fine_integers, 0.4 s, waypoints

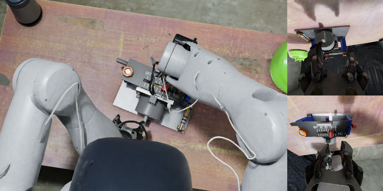R 397 -74 224, 0 1 -100, -24 -97 0, 36. L 265 47 135, 50 -5 -86, 24 97 8, 70. Camera 181 -15 1303, 15 2 -99, 15 -99 0
39707,-7431,22388,-31130,3854,66,3624,26547,4743,13452,3481,25890,242,6969

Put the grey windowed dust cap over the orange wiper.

done
